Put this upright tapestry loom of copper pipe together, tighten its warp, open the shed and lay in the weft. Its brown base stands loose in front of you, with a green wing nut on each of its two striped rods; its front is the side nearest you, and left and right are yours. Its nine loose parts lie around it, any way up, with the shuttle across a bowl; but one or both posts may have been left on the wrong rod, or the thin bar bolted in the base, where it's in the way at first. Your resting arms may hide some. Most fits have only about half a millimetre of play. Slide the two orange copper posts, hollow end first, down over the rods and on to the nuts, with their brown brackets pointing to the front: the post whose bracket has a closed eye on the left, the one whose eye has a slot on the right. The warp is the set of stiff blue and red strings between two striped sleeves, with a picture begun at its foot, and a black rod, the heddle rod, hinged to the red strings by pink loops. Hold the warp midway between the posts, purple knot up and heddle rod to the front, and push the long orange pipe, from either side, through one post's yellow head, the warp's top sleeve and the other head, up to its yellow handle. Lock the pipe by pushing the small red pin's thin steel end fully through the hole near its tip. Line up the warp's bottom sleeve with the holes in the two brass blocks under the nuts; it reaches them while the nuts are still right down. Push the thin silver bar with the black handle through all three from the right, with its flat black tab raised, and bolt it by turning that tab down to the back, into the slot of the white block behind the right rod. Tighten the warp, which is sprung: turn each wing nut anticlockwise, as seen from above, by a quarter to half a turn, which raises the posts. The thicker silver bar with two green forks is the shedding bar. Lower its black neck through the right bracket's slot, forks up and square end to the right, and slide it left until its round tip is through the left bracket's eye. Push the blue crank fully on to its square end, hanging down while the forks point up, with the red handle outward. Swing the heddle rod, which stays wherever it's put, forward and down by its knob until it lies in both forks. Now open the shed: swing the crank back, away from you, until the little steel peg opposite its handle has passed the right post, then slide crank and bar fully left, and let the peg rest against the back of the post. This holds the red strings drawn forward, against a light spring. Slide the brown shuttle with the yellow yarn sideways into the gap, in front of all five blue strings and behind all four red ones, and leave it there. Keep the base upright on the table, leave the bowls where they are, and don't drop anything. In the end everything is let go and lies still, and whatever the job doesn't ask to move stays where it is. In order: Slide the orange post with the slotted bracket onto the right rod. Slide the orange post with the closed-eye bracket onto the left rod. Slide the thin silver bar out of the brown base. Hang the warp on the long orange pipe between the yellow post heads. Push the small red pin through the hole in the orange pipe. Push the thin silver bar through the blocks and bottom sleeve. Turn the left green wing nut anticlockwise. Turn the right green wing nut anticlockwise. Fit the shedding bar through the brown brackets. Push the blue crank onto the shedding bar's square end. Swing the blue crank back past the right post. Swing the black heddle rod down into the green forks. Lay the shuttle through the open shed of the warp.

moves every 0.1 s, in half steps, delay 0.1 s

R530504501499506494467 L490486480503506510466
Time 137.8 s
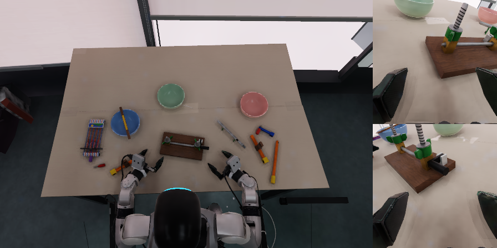C567 R532757321433526569573513567082e558740242 L465759324552525582585480452081e443746240

R561510500497512490467 L480472461507510519466
R581512501497516486480 L473458451510514524480
R584506502498516488500 L463454463509516522500
R586502501498516488500 L452454473507518523500
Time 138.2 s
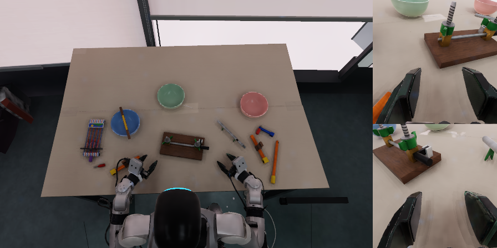C567 R542758320439531573578510562049e560739241 L461756318554528579583491446048e439743236

R586500501498516488500 L449458479505516522500
R587494503498516488500 L443466486502516521500
R589488502498516488500 L436472495499518521500
R588484500497516490500 L430478500496518518500
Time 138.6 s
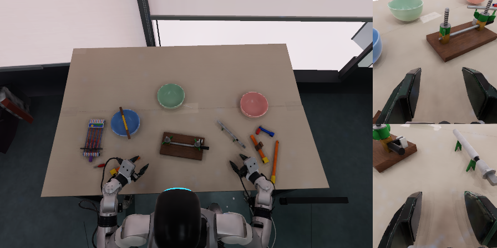C567 R556759321448537577584504555049e563736241 L453749314560535572576503435048e431736235

R587482503495516491500 L423486504491518518500
R589482506495516491500 L416496503486518521500
R571484506496512493500 L428500504489512517500
R567488513495512494500 L428514496485510519500
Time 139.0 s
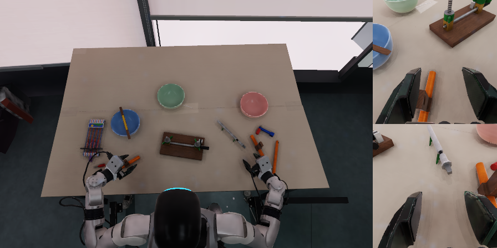C567 R569756321457542580588499548049e567732242 L442748314564547561566507425048e423729240

R565492516495512494500 L437522492482510518500
R560494516495512494500 L442524492482510518500
R544506516494510497500 L460528492485506514500
R531510516494508497500 L472530494487504514500
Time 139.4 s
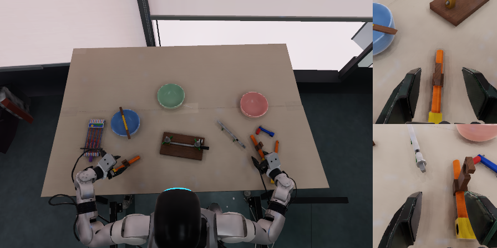C567 R578755324462545581590499543049e570730247 L434752313564558550559505419048e420725245

R523512515494506497500 L479528495490504512500
R521510510495504496500 L481520498492502511500
R519508510498504496500 L483516498496502509500
R516506510 L484512499496502509500
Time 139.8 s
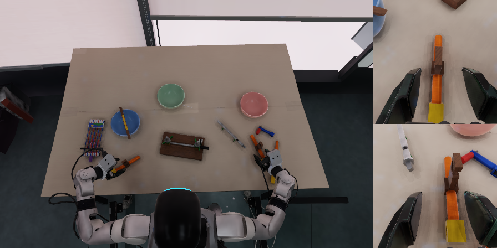C567 R581757327465548580591499541049e570730251 L432758311563565543556502417048e420724247

R516504510498504496500 L485510501497500506500
R515504508496504497500 L485510501495500507500
R514504509 L485510501497500506500
R512500505 L485504501498500505500
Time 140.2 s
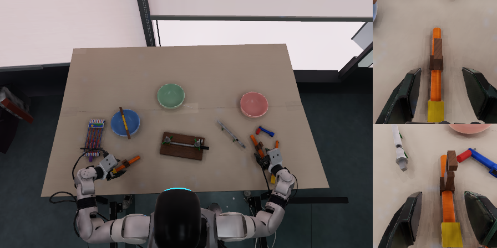C567 R582759328466549580592500539049e570730253 L431761311562568540554500416048e420724248

R510498502 L486498503e494488501
R507496501 L487494505e494488501
R508494503 L489492505
R508494503 L492492506
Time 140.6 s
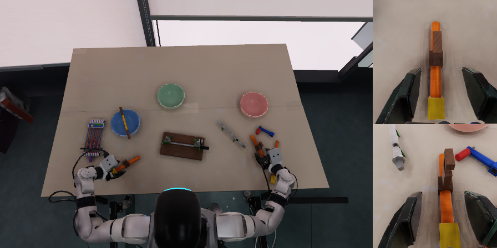C567 R583760329466549580592500539049e570730254 L431762310561570537552500415048e420723248

R507494501 L490490507
R505496502 L492490506
R504496500 L494494505
R504498500 L496496502
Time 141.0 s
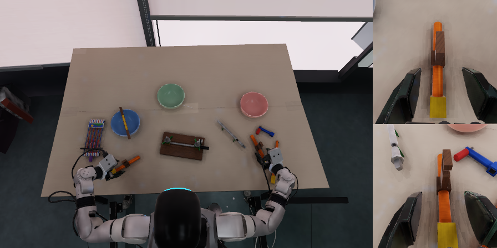C567 R583759329467550580592499539049e570730254 L430761311561569539553500415048e419723248

hold
hold
hold
hold
